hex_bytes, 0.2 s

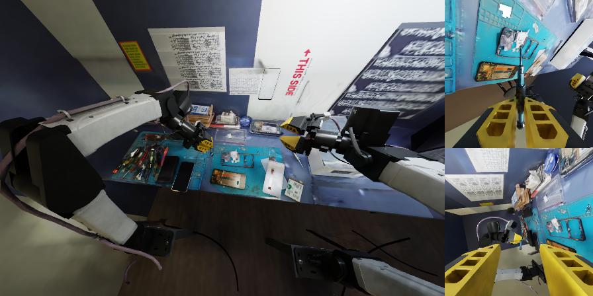R 193 343 269, -78 30 55, 22 95 -21, 52. L -72 406 262, 69 69 -21, 71 -59 37, 6. Camera 554, -5 85 53, 100 5 0

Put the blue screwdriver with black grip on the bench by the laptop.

7F881A8D189C7808AE7348049278DD76D74A8C9FFF
